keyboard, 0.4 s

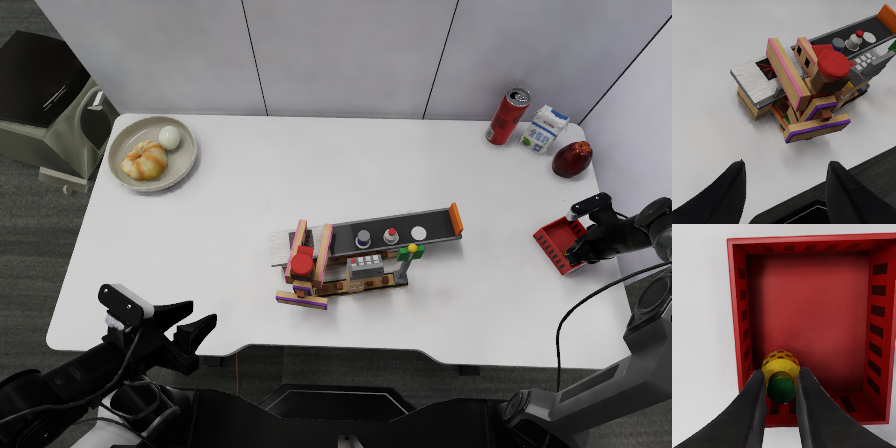R 485 800 305, -8 98 16, 90 1 43, 14. L -207 598 130, 51 64 58, 85 -25 -46, 40. Camera 859, -1 91 42, 100 1 0

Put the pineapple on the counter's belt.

R> a37 r59 w49 i4 e3 l2 x14 L> x1
